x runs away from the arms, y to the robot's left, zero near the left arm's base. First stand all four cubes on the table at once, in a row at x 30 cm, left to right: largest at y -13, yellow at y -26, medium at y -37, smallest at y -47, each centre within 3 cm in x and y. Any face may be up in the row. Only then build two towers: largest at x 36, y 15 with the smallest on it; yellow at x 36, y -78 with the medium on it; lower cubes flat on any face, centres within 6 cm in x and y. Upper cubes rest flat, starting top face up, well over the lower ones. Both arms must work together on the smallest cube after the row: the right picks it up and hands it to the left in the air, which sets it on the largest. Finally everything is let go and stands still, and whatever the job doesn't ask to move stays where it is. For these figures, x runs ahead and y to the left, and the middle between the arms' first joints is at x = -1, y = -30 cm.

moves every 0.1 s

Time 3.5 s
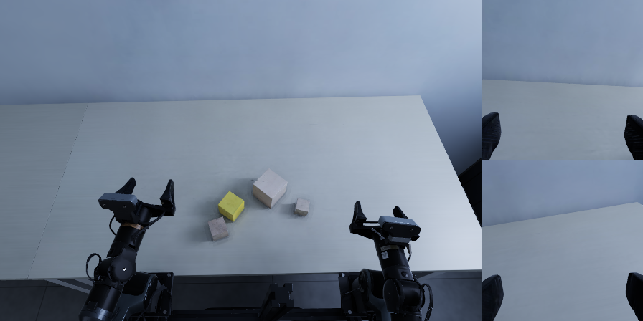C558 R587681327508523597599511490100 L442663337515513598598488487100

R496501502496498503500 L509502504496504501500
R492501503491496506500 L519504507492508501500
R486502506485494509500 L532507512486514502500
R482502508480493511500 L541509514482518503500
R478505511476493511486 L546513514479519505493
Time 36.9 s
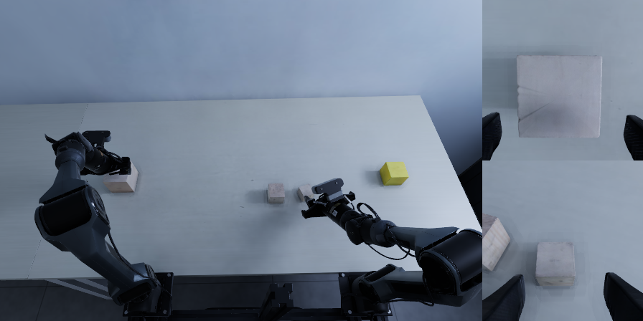C558 R556710349474565571594499535065 L397699365501597525600499499099

R497499500
hold
hold
R495506504
R491512508
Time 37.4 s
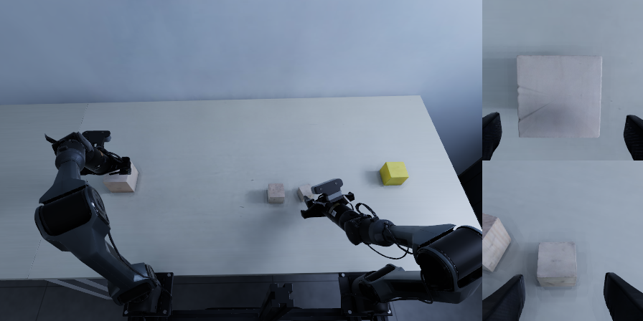C558 R555711349474566571594500535065 L397699365501597525600499499099

R490517511
R491517513
R493512513
R494509512
R494506510
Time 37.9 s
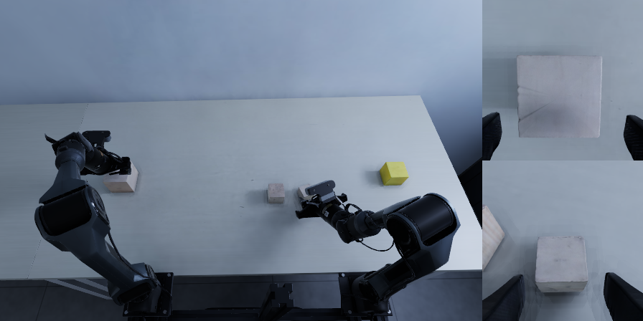C558 R553719352474566570594500534065 L397699365501597525600499499099

R495505509
R496501507
R497498505
R497497504
R498497504
R498497504
R498497504
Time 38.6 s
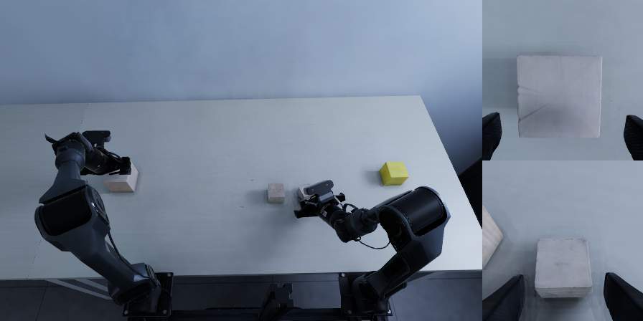C558 R552720353474565571594500535065 L397699365501597525600499499099

R498498503501500500461
R499499502501500500461
R499500501500500500476
R500500501500500500487
R500500500500500500487
R500500500500500500487
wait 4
R500493500 L507498499501504504500
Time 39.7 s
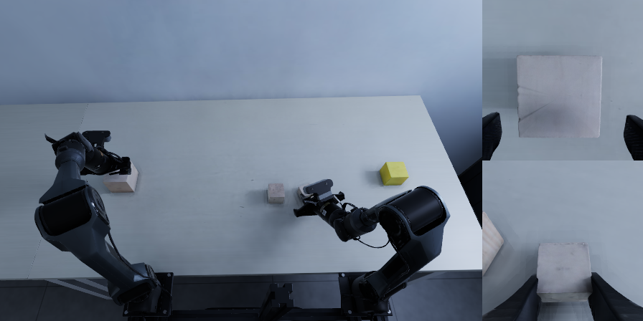C558 R552720354474565571594500535039 L397699365501597525600499499099

R500486500 L515497499503508508500
R498477500501498499490 L525496498506515514500
R495471501503496497490 L533496499509520518500
R490471501506492495490 L537495499512523519500
R486474501509489493490 L538493500514525519500
